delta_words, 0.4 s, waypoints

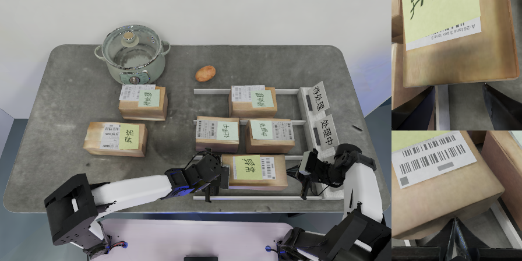R 307 807 238, -59 77 25, 44 4 90, 0. L 81 819 248, 51 76 40, -3 48 -87, 50. Camera 902, 0 90 44, 100 0 0

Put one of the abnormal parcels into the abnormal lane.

R left 2 down 30 near 2 tipaway 2 ccw 1 tipleft 5 L right 40 down 18 near 3 tipaway 2 cw 1 tipright 7 open 1
